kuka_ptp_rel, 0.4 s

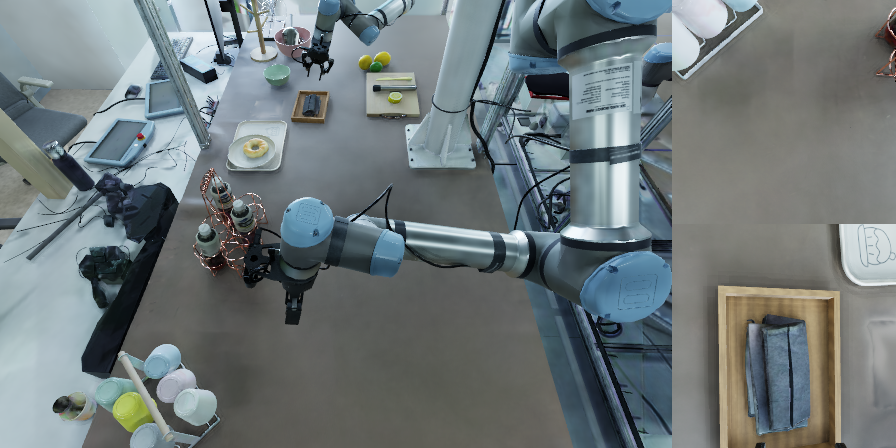R joints 44 -70 108 -85 105 -27, 527 -296 146, 25 -2 -97, 96 -7 26, 50. L joints -95 -83 -104 -97 -136 -8, 480 808 287, 21 0 -98, 3 -100 1, 87. Camera 351 1114 1009, 5 -58 -82, -100 -4 -3

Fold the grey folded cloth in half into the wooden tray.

END
